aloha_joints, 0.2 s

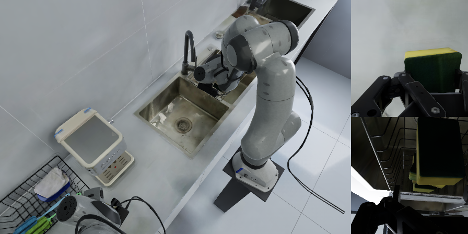R joints -15 21 -17 -136 -92 144 144, 394 -674 221, -4 -74 -67, 100 2 -7, 87. L joints -6 -12 4 -168 -14 150 4, 304 277 239, -10 -13 -99, -14 98 -12, 55. Camera 36 207 1236, 33 -40 -85, -77 -64 0
[-0.096, -0.212, 0.066, -2.940, -0.252, 2.615, 0.076, 0.62, -0.255, 0.370, -0.292, -2.375, -1.613, 2.517, 2.511, 0.99]

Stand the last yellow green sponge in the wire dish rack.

[-0.235, -0.329, 0.200, -2.921, -0.534, 2.439, 0.460, 0.16, -0.265, 0.114, -0.304, -2.551, -1.497, 2.541, 2.240, 1.00]
